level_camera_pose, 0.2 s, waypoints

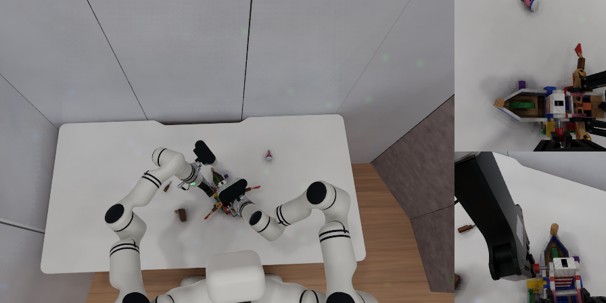R 3 1267 299, -29 83 47, 84 -2 54, 36. L -57 1256 306, 35 94 -6, 54 -25 -81, 11. Camera 1350, 0 94 34, 100 0 0
R501817325471583547584498554036 L486814327535594494554475419011

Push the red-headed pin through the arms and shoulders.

R501817325471583547584498554020 L487814327535593494554475419000
